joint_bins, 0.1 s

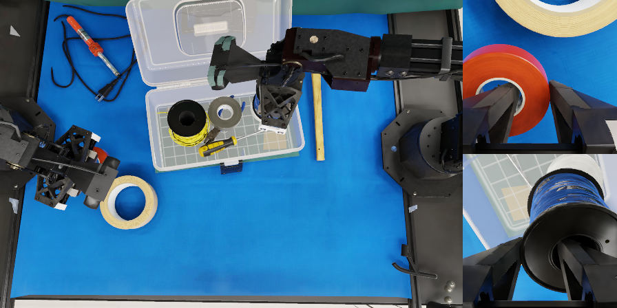R joints -9 6 9 0 76 1, 61 -98 155, -1 -2 -100, 98 -17 0, 26. L joints -21 -22 60 0 44 0, -72 277 56, -4 -12 -99, -93 36 0, 22. Camera -168 10 793, 20 -4 -98, 2 -100 5

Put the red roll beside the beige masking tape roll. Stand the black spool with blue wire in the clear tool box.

128 130 132 128 122 128 0 128 133 130 128 121 128 0
